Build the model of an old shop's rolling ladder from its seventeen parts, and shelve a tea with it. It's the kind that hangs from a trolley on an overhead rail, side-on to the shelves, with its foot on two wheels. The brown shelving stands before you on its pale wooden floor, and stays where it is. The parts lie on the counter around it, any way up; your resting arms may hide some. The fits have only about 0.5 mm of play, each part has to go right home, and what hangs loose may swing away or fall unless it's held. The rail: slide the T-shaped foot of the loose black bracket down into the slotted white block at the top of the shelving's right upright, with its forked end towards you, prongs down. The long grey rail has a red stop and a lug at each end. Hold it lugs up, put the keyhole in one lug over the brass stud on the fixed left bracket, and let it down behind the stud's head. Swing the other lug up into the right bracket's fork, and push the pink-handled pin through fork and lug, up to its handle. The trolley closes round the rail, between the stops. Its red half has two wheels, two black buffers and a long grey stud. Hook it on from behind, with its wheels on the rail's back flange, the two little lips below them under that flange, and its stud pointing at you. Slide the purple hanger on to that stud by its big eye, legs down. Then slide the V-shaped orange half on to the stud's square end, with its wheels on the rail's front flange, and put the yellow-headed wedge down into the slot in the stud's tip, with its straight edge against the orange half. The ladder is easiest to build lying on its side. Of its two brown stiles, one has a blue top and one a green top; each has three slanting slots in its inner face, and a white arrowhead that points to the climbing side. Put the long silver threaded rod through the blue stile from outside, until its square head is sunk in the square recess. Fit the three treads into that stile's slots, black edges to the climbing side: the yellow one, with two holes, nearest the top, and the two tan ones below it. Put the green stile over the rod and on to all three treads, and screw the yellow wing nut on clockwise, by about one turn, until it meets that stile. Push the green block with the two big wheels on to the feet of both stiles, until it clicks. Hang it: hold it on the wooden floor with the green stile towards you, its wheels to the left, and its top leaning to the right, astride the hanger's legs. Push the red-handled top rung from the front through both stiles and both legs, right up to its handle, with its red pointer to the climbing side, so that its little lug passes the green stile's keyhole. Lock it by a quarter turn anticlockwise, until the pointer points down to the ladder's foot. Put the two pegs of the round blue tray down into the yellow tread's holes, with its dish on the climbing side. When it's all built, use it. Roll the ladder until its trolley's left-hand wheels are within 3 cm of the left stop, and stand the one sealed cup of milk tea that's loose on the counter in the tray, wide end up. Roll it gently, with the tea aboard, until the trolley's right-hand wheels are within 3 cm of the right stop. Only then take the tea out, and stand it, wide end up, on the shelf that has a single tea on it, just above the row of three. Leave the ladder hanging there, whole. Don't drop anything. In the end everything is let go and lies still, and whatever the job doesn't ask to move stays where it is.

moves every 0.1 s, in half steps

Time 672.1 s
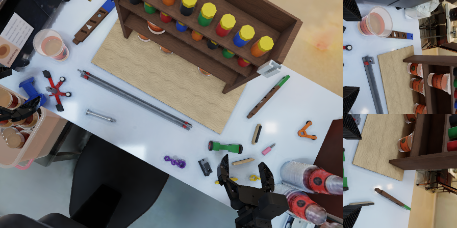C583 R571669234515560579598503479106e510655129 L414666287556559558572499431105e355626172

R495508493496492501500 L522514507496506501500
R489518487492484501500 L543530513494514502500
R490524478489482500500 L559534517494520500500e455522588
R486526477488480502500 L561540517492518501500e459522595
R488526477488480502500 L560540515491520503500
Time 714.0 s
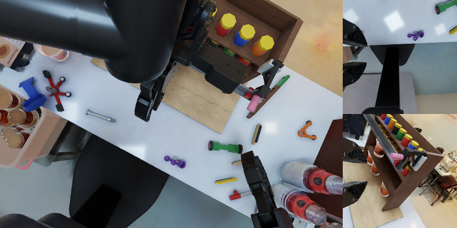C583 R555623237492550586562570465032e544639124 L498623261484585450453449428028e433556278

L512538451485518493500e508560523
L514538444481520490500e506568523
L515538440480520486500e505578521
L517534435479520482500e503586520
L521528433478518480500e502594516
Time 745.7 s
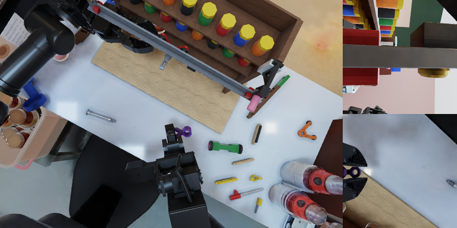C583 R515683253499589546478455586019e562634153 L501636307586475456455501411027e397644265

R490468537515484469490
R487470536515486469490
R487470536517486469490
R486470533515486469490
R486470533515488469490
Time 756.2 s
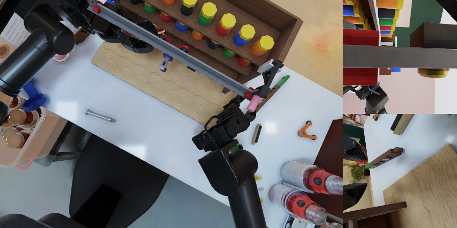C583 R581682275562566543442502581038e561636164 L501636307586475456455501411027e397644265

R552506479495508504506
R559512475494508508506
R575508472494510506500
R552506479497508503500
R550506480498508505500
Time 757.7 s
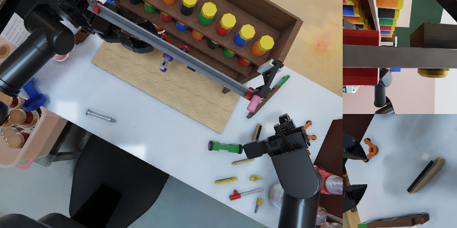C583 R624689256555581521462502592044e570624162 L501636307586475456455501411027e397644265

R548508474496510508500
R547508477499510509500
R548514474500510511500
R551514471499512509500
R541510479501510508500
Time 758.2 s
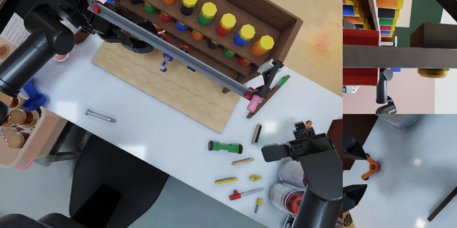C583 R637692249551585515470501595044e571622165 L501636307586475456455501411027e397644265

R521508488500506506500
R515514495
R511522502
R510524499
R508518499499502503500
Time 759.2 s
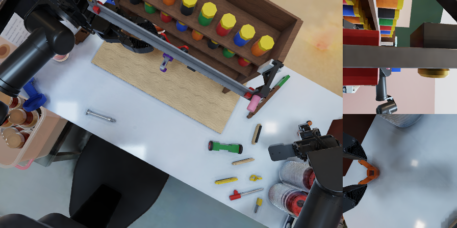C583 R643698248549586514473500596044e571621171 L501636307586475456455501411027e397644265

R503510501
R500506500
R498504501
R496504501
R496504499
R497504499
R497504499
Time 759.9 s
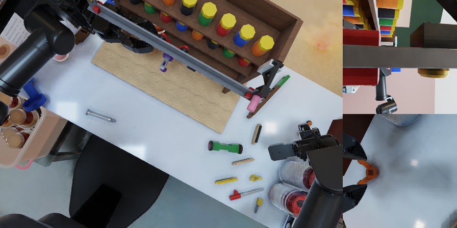C583 R643698248549586514473500596044e570621173 L501636307586475456455501411027e397644265

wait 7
R508516504500502500500
R517532505
R517540507499502503500
R519540506
R517530507
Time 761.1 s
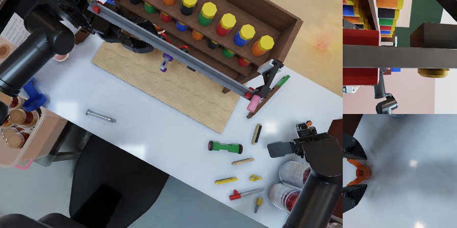C583 R647707249548587513473501596044e569621181 L501636307586475456455501411027e397644265

R512522504
R507508502501502502460
R503502501501502502460
R503498501500500500466
R500500500500500500474
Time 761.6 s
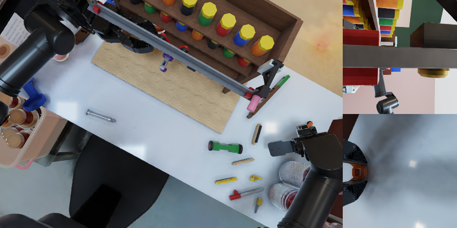C583 R649709249548587512474501597028e568620185 L501636307586475456455501411027e397644265

R499500503500500500474
R499500503500500500474
R498486501
R498474501
R503458501
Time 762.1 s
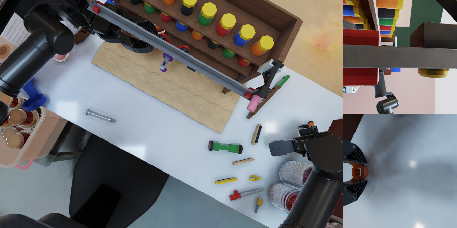C583 R648706249548587512474501597028e569620183 L501636307586475456455501411027e397644265

R503450501
R503466501
R503486501
hold
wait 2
R477492514500496494490
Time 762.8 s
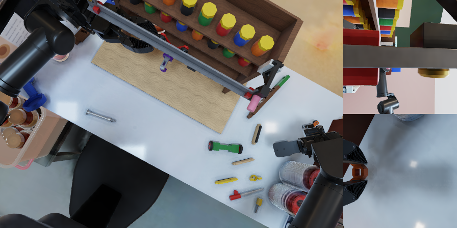C583 R648700250549586512474501597028e570619180 L501636307586475456455501411027e397644265

R456488530502492487490
R436490542504488486490
R434488534502490487490
R435486533503490484490
R456492524503492490490
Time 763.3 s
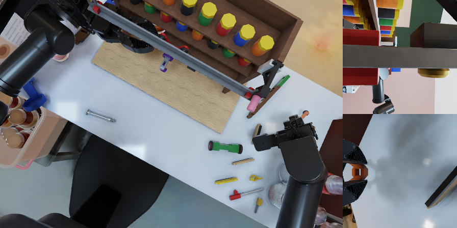C583 R634696258558579518467503594028e568626170 L501636307586475456455501411027e397644265

R452492519503492490490
R446480521505494485490
R430482529507490485490
R449488518505492490490
R450490514503494490490
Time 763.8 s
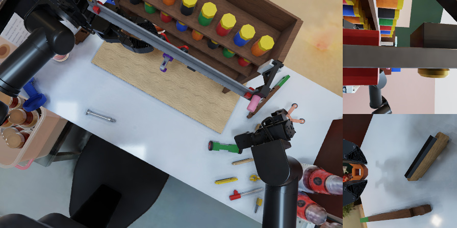C583 R621692263566571524462503593028e566630165 L501636307586475456455501411027e397644265

R443480514506494487490
R427482522508490487490
R447490512503492490490
R445490511504492492490
R439480513509492488490
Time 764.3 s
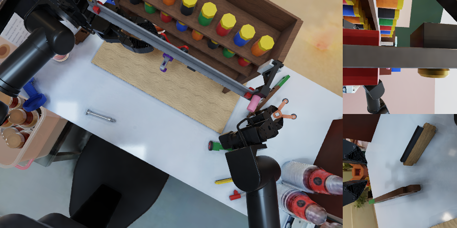C583 R608686267572562532457503590028e564633161 L501636307586475456455501411027e397644265

R424480514509490488490
R444490509506494494490
R444488509506494494490
R439480507507492489490
R423478510509490488490
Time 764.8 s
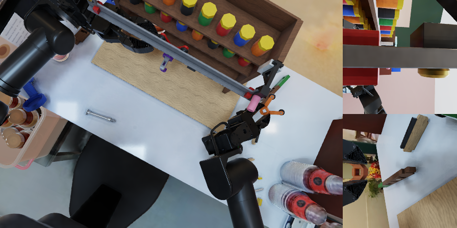C583 R593680269576551540452501588028e561636159 L501636307586475456455501411027e397644265

R445486507506494494490
R443488507507492495490
R439478507509492490490
R424480506509490490490
R444488505506492494490
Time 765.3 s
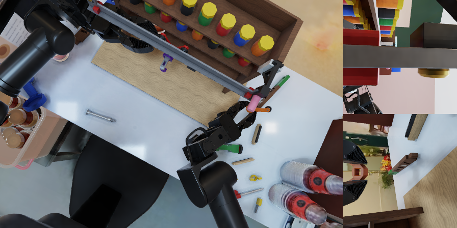C583 R579675270577542549447499585028e558640158 L501636307586475456455501411027e397644265

R446486504507494495490
R438476505510492492490
R424476506512490492490
R446486502506494494490
R444486503506492494490
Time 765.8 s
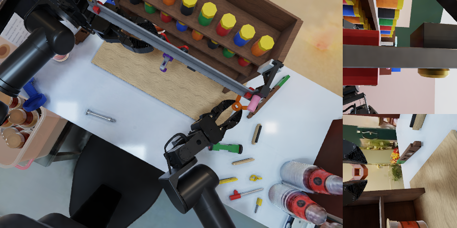C583 R566670271577533555442497582028e555643158 L501636307586475456455501411027e397644265

R438474505509490490490
R425476505510488492490
R448484503507492495490
R448486503509492495490e473522495
R438474505512492492490e466526495
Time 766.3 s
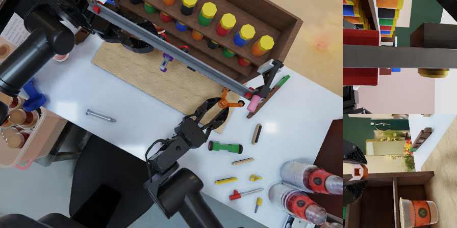C583 R551662272574519564436495576028e550647158 L501636307586475456455501411027e397644265

R427478503510490492490
R448484502507492495490
R448484503507492495490
R438472505511490490490
R428470506511488490490e468520501
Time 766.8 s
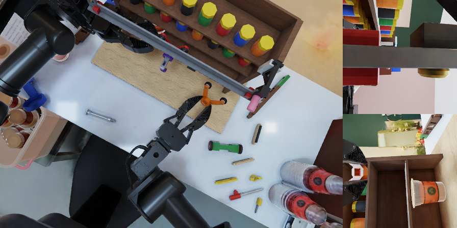C583 R537655273570507571429494571028e545651159 L501636307586475456455501411027e397644265

R449482505507490495490e471516497
R449484505509492495490
R441472506511490490490
R429472508512486492490
R451478507509490495490
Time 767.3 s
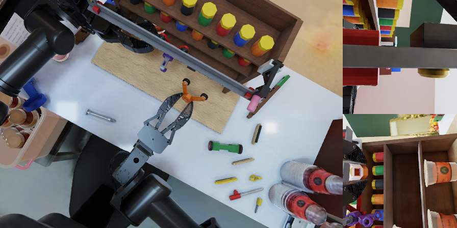C583 R523649274564496577423493564028e539654160 L501636307586475456455501411027e397644265

R450478509510490492490
R441470512512488487490
R431470514513486489490
R451480511510490492490
R452480513511490490490e505494538
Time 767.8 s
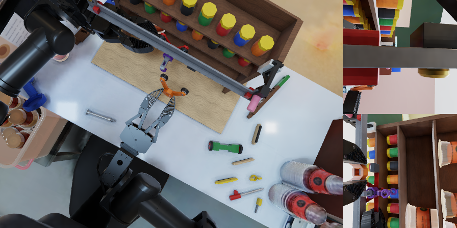C583 R510642277556482581417494556028e537655165 L501636307586475456455501411027e397644265

R445474513514488485490e511490549
R441470514516486484490
R465484510507492491490
R488492521504496494490
R498492530505496496490e518482545
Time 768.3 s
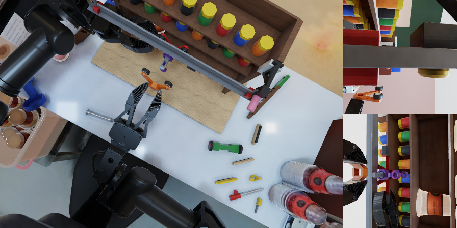C583 R501638280548471583413498550028e538654172 L501636307586475456455501411027e397644265

R500492523e522480545
R501490521
R504498518
R506500517
R507498514e511488519
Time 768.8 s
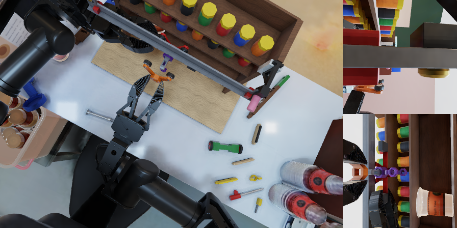C583 R502638284547470583413498549028e540651178 L501636307586475456455501411027e397644265

R507496513e512488521
R502494512
R504500511
R504500511
R503498509
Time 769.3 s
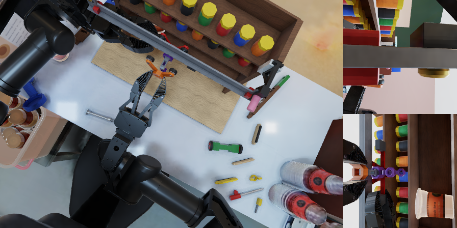C583 R504638287547470583413498549028e542649181 L501636307586475456455501411027e397644265

R502496506
R499498503e505494509
hold
hold
hold
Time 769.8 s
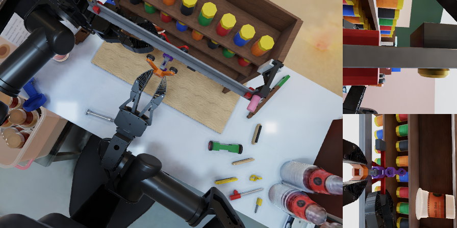C583 R504637288547470583413498549028e542649182 L501636307586475456455501411027e397644265

hold
R501500504
R502502506501500497490
R503500509
R504500511
R505498513
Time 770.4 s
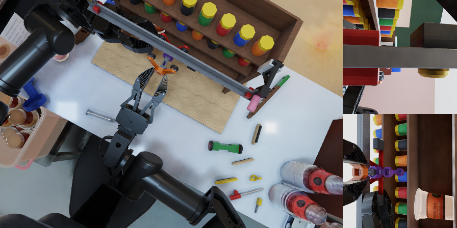C583 R505638289547469583413499549028e543648183 L501636307586475456455501411027e397644265

R507498513
R510496516
R511498519
R507498514
R506498511e505492515
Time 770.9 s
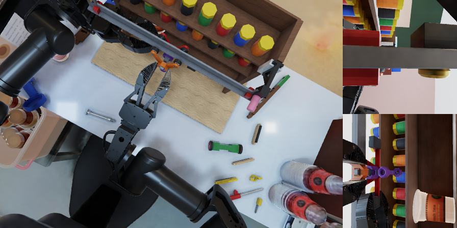C583 R507638293547469583413498549028e543648185 L501636307586475456455501411027e397644265

R507498513e505490515
R503498509
R503498508
R503498509
R503498509
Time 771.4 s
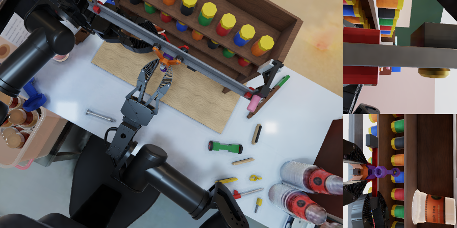C583 R508638295547469583413499549028e543647186 L501636307586475456455501411027e397644265

R503498509
R506498511
R503498509
R501498504
hold
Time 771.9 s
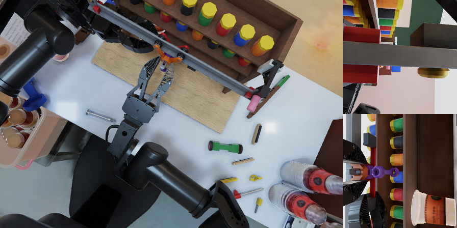C583 R509637296547469583413499549028e543646187 L501636307586475456455501411027e397644265

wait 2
R501498502500500500517
R501500502500500500517
R501500502502500499515
R500500500502500499507
hold
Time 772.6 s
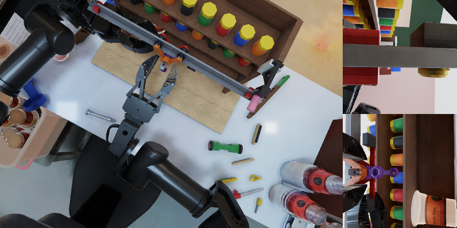C583 R509637296547468582413498549043e543646187 L501636307586475456455501411027e397644265

hold
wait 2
R487506481
R479514465
R471522455
R474524452
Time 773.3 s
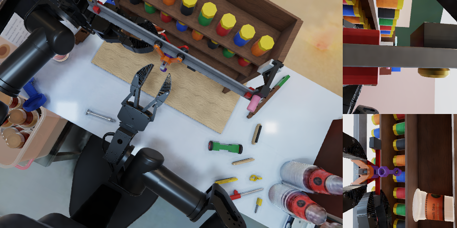C583 R505639290547467582413498549043e543648184 L501636307586475456455501411027e397644265

R489528457493500505500
R506532464487502507500
R531536468482504510500
R547542471479506512500
R552538473480506509500
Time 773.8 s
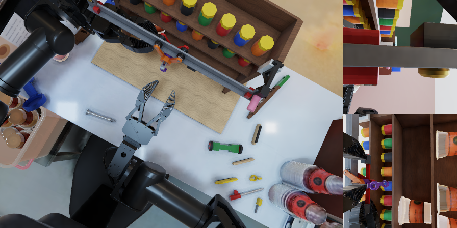C583 R510648282551483584414498552043e546648176 L501636307586475456455501411027e397644265

R552536473482506509500e520496448
R553540471484504510500e518496443
R557544469484506510500
R540528480489504506500
R535524479491502505500
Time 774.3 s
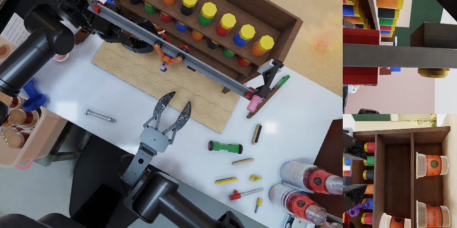C583 R522657276555497584416499555043e552645166 L501636307586475456455501411027e397644265

R545532471487502507500
R556540466486502507500e524480447
R534524477493502505500e511490460
R536526475491502505495
R544534470489500506495
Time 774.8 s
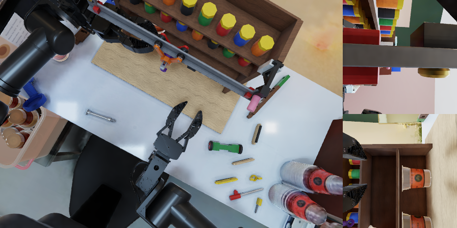C583 R533666269555508583417499556041e556641157 L501636307586475456455501411027e397644265

R556538461489502504500
R535526473492502503500
R533524473493500505500
R541530466490500508500
R553536458487502505500
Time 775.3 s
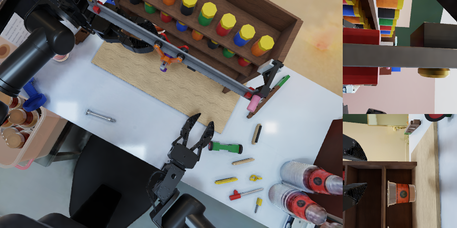C583 R543674261555518581417500556039e562633149 L501636307586475456455501411027e397644265

R533522473492500503500
R534522471494500502495
R542530462491500505495
R553538452489500504500
R533524467492498503500
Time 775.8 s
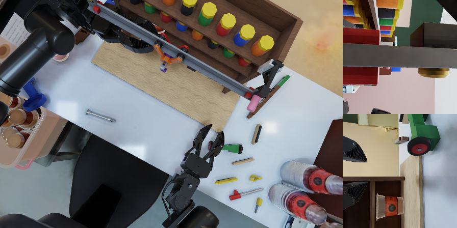C583 R553680253554525580417500555035e566625142 L501636307586475456455501411027e397644265

R532526465492498503500
R538530457491498505500
R551536446489500504500
R532524463492500501500
R532522463492500501495
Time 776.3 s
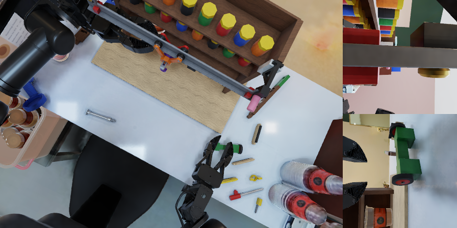C583 R562686244552532579416501554034e568617137 L501636307586475456455501411027e397644265

R537526455491498505495
R550532442489498504500
R532522459490498501500
R530518460490498501500
R536520451491498505500
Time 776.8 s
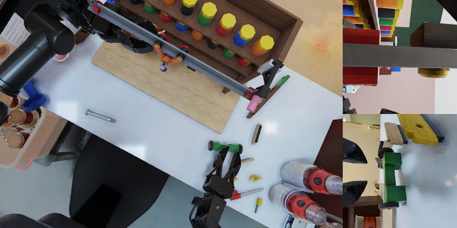C583 R571691234548540578415501552030e570608133 L501636307586475456455501411027e397644265

R546526439489498504500
R532518457490498501500
R530514458490498501495
R533514448489496504495
R545518435485498505500
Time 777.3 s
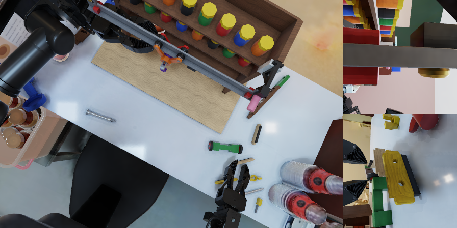C583 R579696221544549575413502550027e571598129 L501636307586475456455501411027e397644265

R531512455491498503500
R529506456490496501500
R533508442485494505500
R544508432480494505500
R528506454486498503500
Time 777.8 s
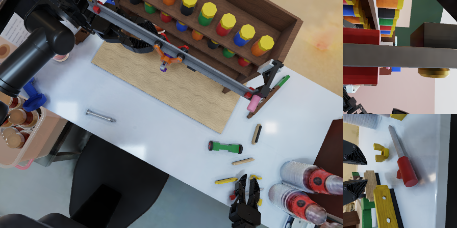C583 R588698209539559571411504546026e571585128 L501636307586475456455501411027e397644265

R524502453487496505500
R524502443482492509500
R539498429477492508500e501428521
R525496457487496505500e504456522
R521496457483492506500
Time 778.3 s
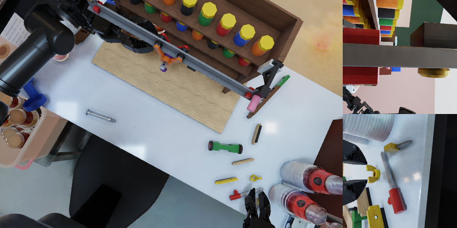C583 R593698197530571564408503540026e571573130 L501636307586475456455501411027e397644265

R520494442477490512500
R530486447479492505500
R523486456481492507500
R517488458482494510500
R521486463485494505500
